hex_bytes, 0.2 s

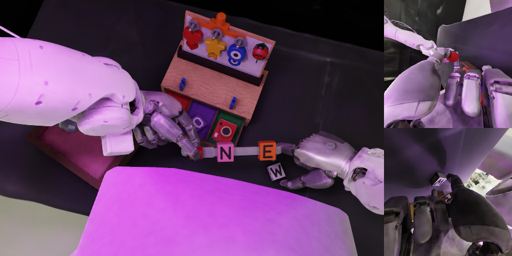R 206 768 122, -47 87 -16, 32 0 -95, 48, tips -53 -67 201, -50 -124 200, -26 -77 97, -6 -78 92, 12 -86 82. L 7 623 131, 59 42 -69, -1 86 51, 18, tips -44 83 193, -43 113 194, -27 81 95, -5 83 90, 13 89 80. Camera 794, 0 96 28, 100 0 0

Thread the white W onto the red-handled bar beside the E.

8097FC82E8008008007A5800800800800800800800800800800800800800800800800800800800800800FFF800800800800800800800800800800800800800800800
